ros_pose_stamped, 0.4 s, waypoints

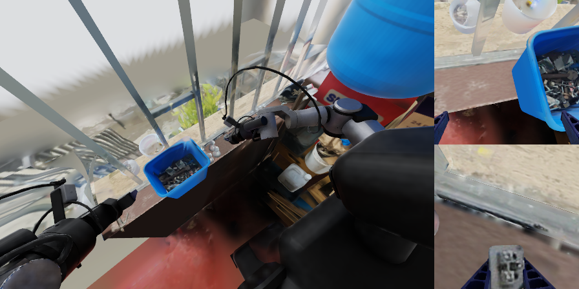R 535 -44 20, 56 32 -76, 50 -87 0, 27. L 391 448 244, 59 -28 -76, -7 -95 29, 103. Camera 157 239 733, 44 -26 -86, -51 -86 -1
right_pose: {position: {x: 0.5349, y: -0.0444, z: 0.0201}, orientation: {x: -0.907, y: -0.244, z: -0.332, w: 0.088}}
right_gripper: {position: 0.0266}
left_pose: {position: {x: 0.3912, y: 0.4479, z: 0.2435}, orientation: {x: 0.937, y: 0.013, z: 0.314, w: 0.152}}
left_gripper: {position: 0.1034}

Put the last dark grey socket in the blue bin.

right_pose: {position: {x: 0.5273, y: -0.0314, z: 0.0515}, orientation: {x: -0.906, y: -0.252, z: -0.328, w: 0.093}}
right_gripper: {position: 0.0000}
left_pose: {position: {x: 0.3908, y: 0.4477, z: 0.2436}, orientation: {x: 0.937, y: 0.013, z: 0.314, w: 0.152}}
